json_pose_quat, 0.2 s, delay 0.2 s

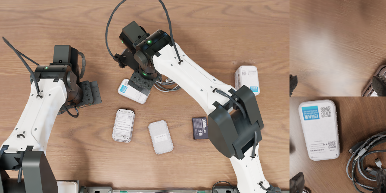R 357 47 98, 9 9 -99, 86 -51 3, 79. L 281 248 98, 9 -1 -100, 25 -97 3, 79. Camera 26 38 890, 33 2 -95, 0 -100 -2
{"right": {"position": [0.357, 0.047, 0.098], "rotation": [0.015, -0.867, -0.495, -0.061], "gripper": 0.079}, "left": {"position": [0.281, 0.248, 0.098], "rotation": [0.009, 0.991, 0.128, 0.046], "gripper": 0.079}}

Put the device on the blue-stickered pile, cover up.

{"right": {"position": [0.358, 0.097, 0.061], "rotation": [0.035, -0.845, -0.528, -0.074], "gripper": 0.078}, "left": {"position": [0.276, 0.251, 0.106], "rotation": [0.006, 0.985, 0.164, 0.058], "gripper": 0.080}}
